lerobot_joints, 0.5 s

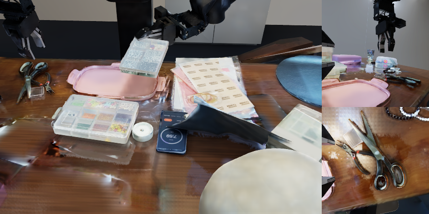R joints -105 -62 121 -130 111 -71 -26, 280 -264 140, -20 7 -98, -93 32 21, 50. L joints 40 53 -27 -127 -73 -8 20, 197 49 129, 53 -85 -6, -11 0 -99, 23. Camera 1117 117 613, -77 0 -64, 0 100 0
{"right_j1.pos": -105.3, "right_j2.pos": -62.3, "right_j3.pos": 120.6, "right_j4.pos": -130.1, "right_j5.pos": 110.5, "right_j6.pos": -71.4, "right_j7.pos": -25.7, "right_grip.pos": 47, "left_j1.pos": 39.7, "left_j2.pos": 53.0, "left_j3.pos": -27.4, "left_j4.pos": -127.1, "left_j5.pos": -73.0, "left_j6.pos": -8.2, "left_j7.pos": 19.7, "left_grip.pos": 22}

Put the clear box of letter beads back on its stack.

{"right_j1.pos": -105.3, "right_j2.pos": -62.3, "right_j3.pos": 120.6, "right_j4.pos": -130.1, "right_j5.pos": 110.5, "right_j6.pos": -71.4, "right_j7.pos": -25.7, "right_grip.pos": 47, "left_j1.pos": 46.7, "left_j2.pos": 65.0, "left_j3.pos": -10.0, "left_j4.pos": -124.9, "left_j5.pos": -56.4, "left_j6.pos": -5.0, "left_j7.pos": 27.9, "left_grip.pos": 0}
